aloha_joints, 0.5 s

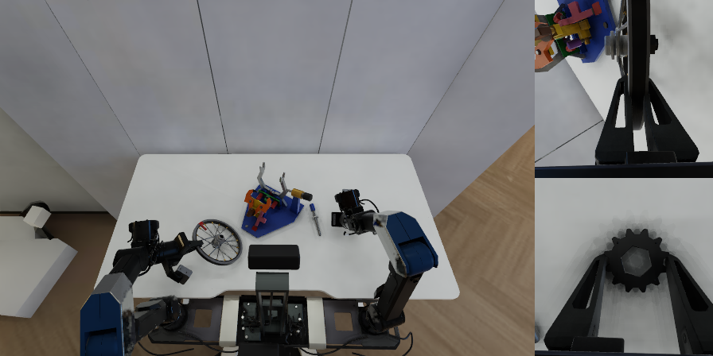R joints 17 104 -43 1 -8 17, 327 -257 15, 48 -2 -88, -4 -100 1, 47. L joints 9 70 -29 24 -46 146, 183 238 105, 43 -66 -61, -31 53 -79, 12. Camera -139 4 951, 57 2 -82, 2 -100 -1
[0.165, 1.213, -0.512, 0.412, -0.809, 2.555, 0.12, 0.300, 1.823, -0.744, 0.023, -0.138, 0.292, 0.48]

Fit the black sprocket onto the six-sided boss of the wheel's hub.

[0.165, 1.213, -0.512, 0.413, -0.809, 2.555, 0.00, 0.294, 1.744, -0.893, 0.233, -0.135, 0.287, 0.02]
